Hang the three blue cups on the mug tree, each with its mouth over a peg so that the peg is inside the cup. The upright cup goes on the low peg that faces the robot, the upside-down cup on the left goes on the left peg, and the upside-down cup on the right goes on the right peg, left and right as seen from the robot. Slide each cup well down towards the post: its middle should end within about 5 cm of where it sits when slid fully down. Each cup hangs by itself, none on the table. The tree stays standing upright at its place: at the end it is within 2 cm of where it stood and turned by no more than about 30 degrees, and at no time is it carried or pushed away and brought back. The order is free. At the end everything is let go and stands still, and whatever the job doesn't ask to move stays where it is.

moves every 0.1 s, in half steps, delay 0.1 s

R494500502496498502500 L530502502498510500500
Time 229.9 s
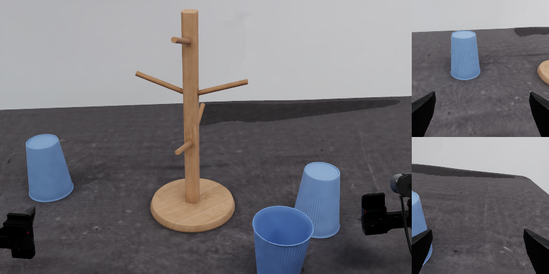C528 R577603405504517598599486498088 L428605394514519597599500485088

R490502501490498503500 L562504504496522502500
R488498501488498503500 L574504505498526502500
R490498501488500503500 L574498503500522500500
R490500501488500505500 L574498503500522498500
R494500502492500503500 L546498503500512498500
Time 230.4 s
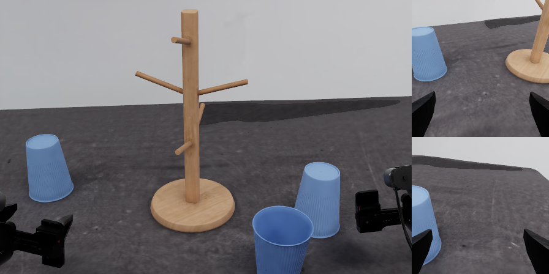C528 R574603405501525597599487502088 L444607394532523592594502466088

R492500501492500503500 L546496501502512496500
R488500503488500505500 L562500498500514498500
R486498503486500505500 L575502495500518498500
R492498501490502503500 L550494499502510496500
R490500503490502503500 L550490497504508496500
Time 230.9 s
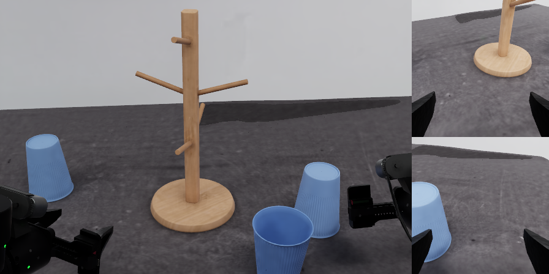C528 R571604406499534594599490505088 L458610393545526586588501453088

R486500505488502505500 L563496494502510496500
R482498505486502505500 L573498491502514496500
R488498503490502503500 L550492495504508494500
R488500503490502503500 L551494493504508494500
R484500505488502503500 L563500490502510496500
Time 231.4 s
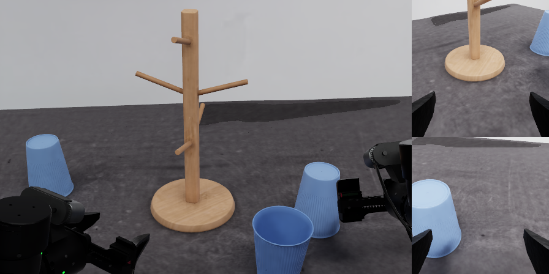C528 R567604407497542590599492507088 L472611390553525581583502445088

R480498505486502503500 L575502485502512496500
R488498503490502503500 L551496491502506496500
R486500503490504503500 L549500491502506496500
R480500505488502503500 L561508486502508496500
R478500507486502503500 L571510481502512496500
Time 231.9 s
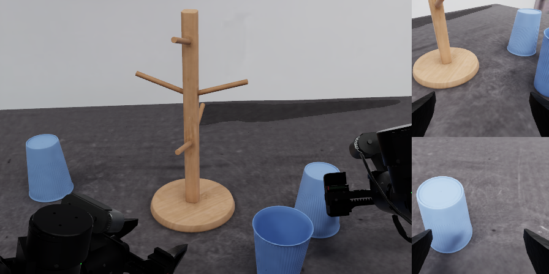C528 R562604407496551586600494508088 L487613387560525576578502437088

R486500505490504503500 L549502489502506494500
R484502505490504503500 L549504487502506496500
R478502505488504503500 L559510482502508496500
R476500504488502503500 L566512478502510496500
R484500503490504501500 L547508485500506496500
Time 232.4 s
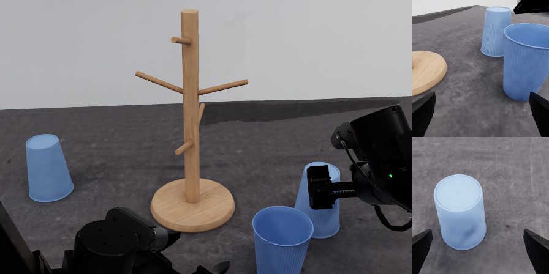C528 R556604409495559580600497509088 L501616383567523571572503431088

R488502503492504501500 L539506489500504498500
R490502503492504501500 L535510490500504498500
R490500503494502502500 L531512488
R492500503494502500500 L525508492502504498500
R492500503 L520506493
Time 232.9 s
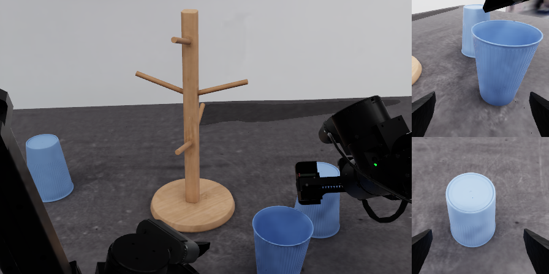C528 R553605409494565576600499508088 L511618380570522568569502428088

R494500502496502500500 L516506495
R498500502 L516506493
R498500502496502500500 L514508495500502502500
R496500502 L512508495
R496498502496502502500 L512510495
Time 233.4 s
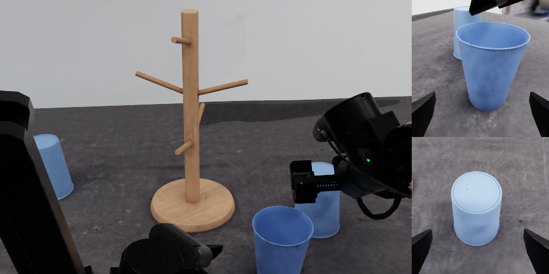C528 R551605410494567574600499509088 L515618378572521567568502427088

L508512495
L502510498
L498508500
L498508500
L498508500
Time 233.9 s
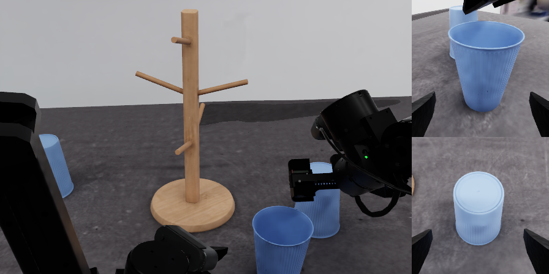C528 R551605410494568573600500508088 L516619378572521566567502426088

L498508500
L498506500
L498508500
L500506500
L500506500
L500504500
L498504500
L498504500
L500504500
L500506500
L500506500
L500504500
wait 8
R499514520 L515506511504500494500
R497528538 L533512522509500491500
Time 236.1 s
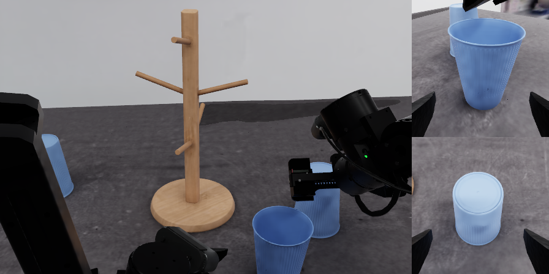C528 R551605410495568573600500507088 L517620378572521566567503426088

R495536548 L542506533511500489500
R493534546 L542498533509500487500
R493526538504496500500 L534498526509500491500
R494522532504496500500 L527500522507500492500
R494520526 L523500518506502494500
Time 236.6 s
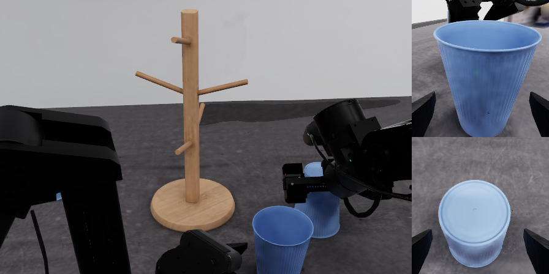C528 R551613420496569573600499507088 L525623385571512569569502428088

R495516522 L519500515504502494500
R495514516 L515500511
R495510512 L510500507
R497510510 L510500505502502498500
R497510510 L511500509
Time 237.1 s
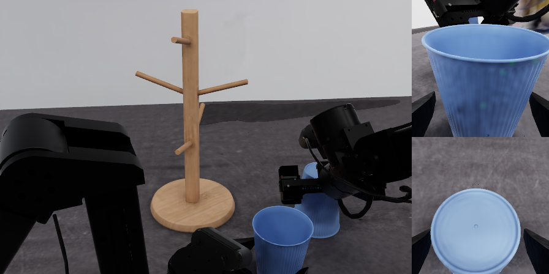C528 R550616424495568573600499507088 L529623389571508570570502428088

R497512512 L511500509502502498500
R497512512 L511502509
R497508508500496500460 L506502504502502498460
R496504502500496500460 L504500500502502500460
R496500500502498500460 L502500498502502500460
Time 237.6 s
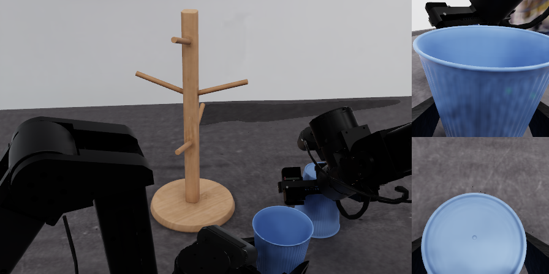C528 R550618426495568573600499507072 L531623391571507570570502429073

R496500500502498500460 L502500498500502500460
R498500500502498500460 L502500498500502500460
R498502500500498500460 L502500498500502500460
hold
hold
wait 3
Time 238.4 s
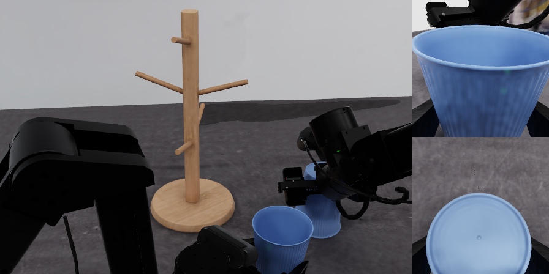C528 R550618426495568573600499508070 L531623391572507570570502428071

hold
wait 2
R504482506500502504490 L494478502492500499490
R505462512500504506490 L488456503484502499490
R510448529497510514490 L482454507472504498490
R513448539495514520490 L474472506462504501490
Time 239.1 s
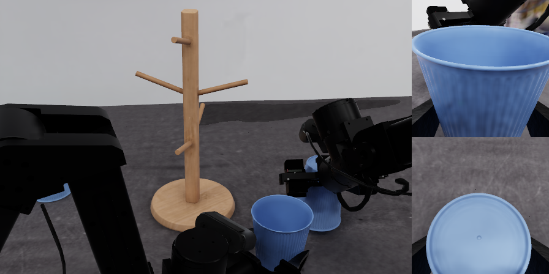C528 R551614428493568573600502507070 L530617390573510568568497427071

R515458539492516524490 L472488504454504505490
R514466537490516525490 L472492504454506503490
R512468535490516527490 L470496502452506503490
R510466533492516528490 L472492500454506501490
R504466524492516528490 L472488500454504501490
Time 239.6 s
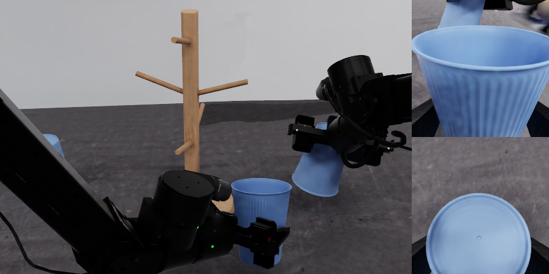C528 R554604438489570570598521494070 L523611392575532558566473430071

R501466518492518528490 L470488500454504501490
R497466510492518528490 L470488498454504501490
R496466504492518528490 L470486496454504499490
R492464497492516528490 L468484494454502499490
R490464493492516528490 L468482494454502499490
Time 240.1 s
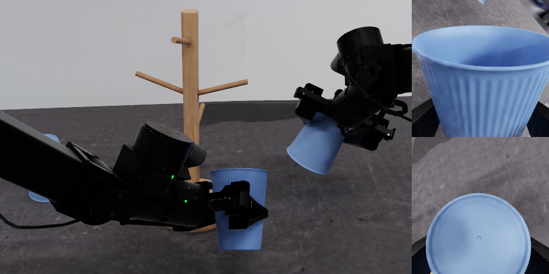C528 R554596442483571569589541480070 L515608392576550542565449443071

R489462489494516530490 L468480494456502499490
R489458487494516530490 L468480494456502499490
R487458485494516530490 L468480492456502497490
R485458483492516528490 L466478492456502497490
R483458481492514528490 L468476492456500497490
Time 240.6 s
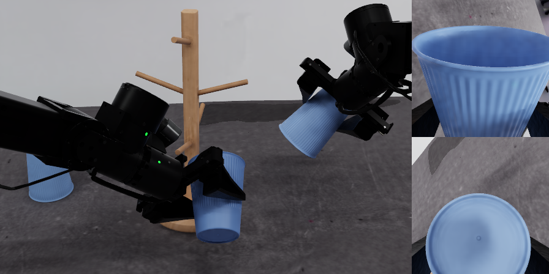C528 R551588439475570567575558467070 L507603392577561521564432465071

R481458481494514530490 L468474492456500495490
R479460479494514530490 L469476490456500495490
R479460479492514530490 L469476490454500495490
R477458478492514530490 L469474490454498495490
R477458478492514530490 L471474490456498495490
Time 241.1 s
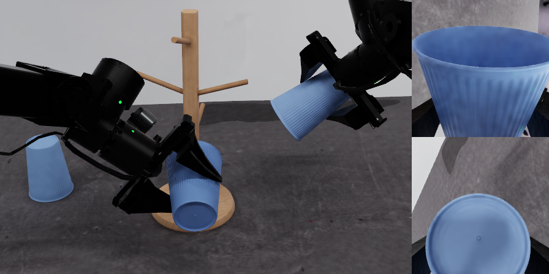C528 R547579435467567567556571457070 L500597391579562501561422492071

R487472485495508518490 L482484493472500496490
R489476485497508516490 L484484493476500496490
R489476485497508516490 L484482495476500496490
R487472485497508518490 L482480495474500494490
R491480491497506512490 L488486495482500497490
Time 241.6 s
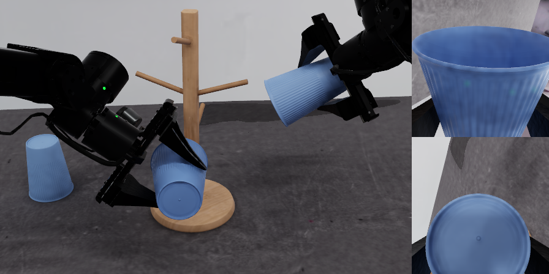C528 R543572432462563567541577451070 L495594390580558488559421513071

R493484491497504510490 L492486493486502497490
R493486491497504508490 L492486495488500495490
R493482489497504510490 L490486495486500495490
R493482489499504510490 L490486495486500497490
R493482491499504510490 L490486495486500497490
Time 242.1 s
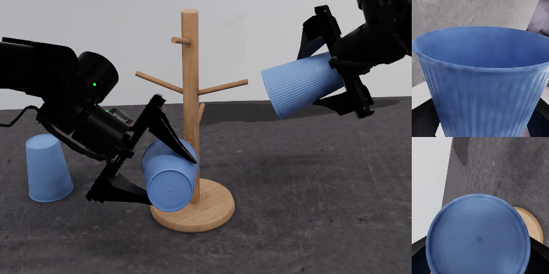C528 R542569430460562567533579448070 L492591390582555482558422524071

R492486493499504508490 L492488495490502497490
R494490496 L496492498494502498490
R498492498 L500492496
R500494498 L500492498
R500494498 L500492498
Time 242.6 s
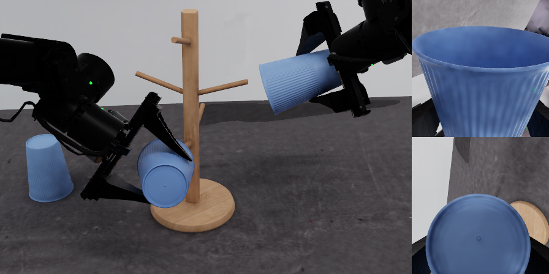C528 R541568429458561568528579446070 L491591389582553479557423529071

R500494498 L502492498
R500494498 L502494498
R500494498 L502494498
R500496500 L502494498
R500496500 L502494498
R500496500 L502494498
R500496500 L502494498
L500496498
hold
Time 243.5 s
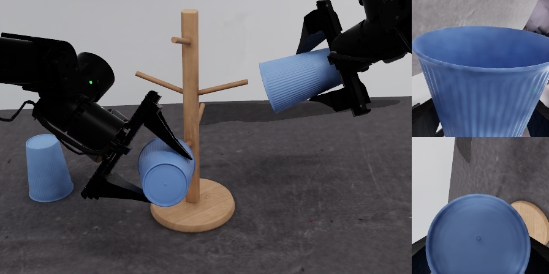C528 R540567429458560568528580447070 L491590389582553479557423529071

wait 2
R476508504498498498490 L504506524502500500490
R453518509 L509514549
R441524514 L514522565504498500490
R443522518 L514522565
R453518517 L510518557
